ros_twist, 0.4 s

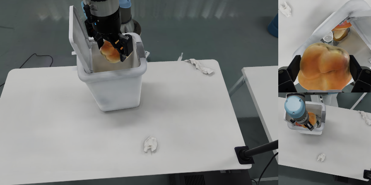R 484 242 411, 0 0 -100, -15 -99 0, 81. Camera 797 476 864, -43 -19 -88, -42 91 1

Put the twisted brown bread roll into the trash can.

twist: {linear: {x: -0.081, y: -0.045, z: -0.192}, angular: {x: -0.01, y: 0.01, z: 0.23}}
gripper: {position: 0.041}
